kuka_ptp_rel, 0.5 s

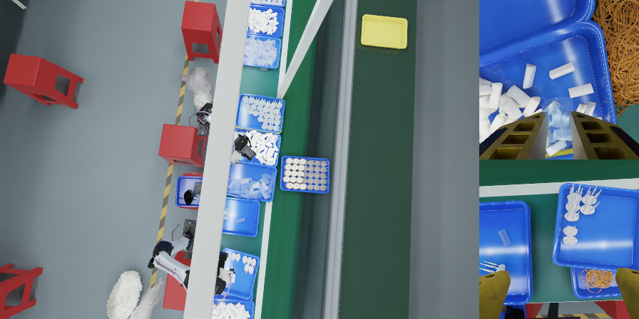R joints -12 77 98 -83 -6 -10, 277 -447 305, 49 -1 -87, -2 -100 0, 94. L joints -35 106 91 -74 0 74, 287 202 125, 2 -1 -100, -94 33 -2, 19. Camera 303 -4 1453, -1 11 -99, 99 12 0

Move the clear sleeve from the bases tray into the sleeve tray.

R: GRIP(94.4)
L: PTP_REL {A1 -10.89, A2 17.91, A3 14.25, A4 3.71, A5 -0.01, A6 2.76}
L: GRIP(16.5)
